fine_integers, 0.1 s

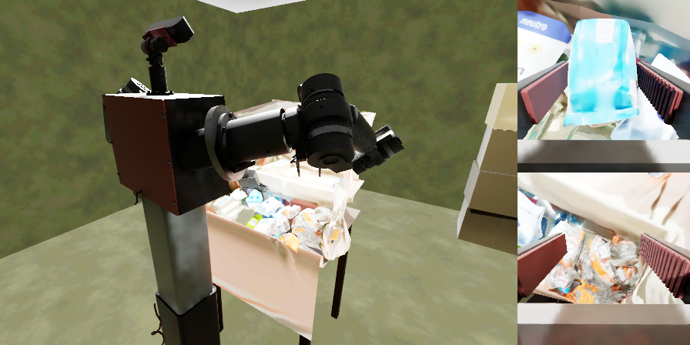R 492 -151 122, 28 1 -96, 40 -91 11, 79. L 465 127 -49, 60 20 -77, 40 -92 7, 71. Camera -430 -635 506, 72 60 -34, 64 -77 0
49221,-15087,12197,29868,6570,4266,7905,46473,12748,-4941,-28275,-6244,-10259,7118

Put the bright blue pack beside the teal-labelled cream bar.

49221,-15087,12198,29868,6570,4267,8028,45630,12697,-3593,-28318,-6143,-10264,6464
